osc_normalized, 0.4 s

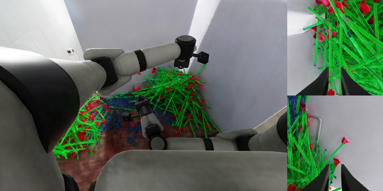R 465 76 162, 96 25 -14, 6 29 96, 15. L 609 -136 261, 46 -21 -86, -83 22 -50, 16. Base. Camera 61 59 594, 70 0 -72, 1 -100 0

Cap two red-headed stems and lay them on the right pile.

[0.000, 0.000, 0.000, 0.000, 0.000, 0.000, 0.64, -0.021, 0.007, 0.046, 0.000, 0.000, 0.000, 0.64, 0.000, 0.000, 0.000]
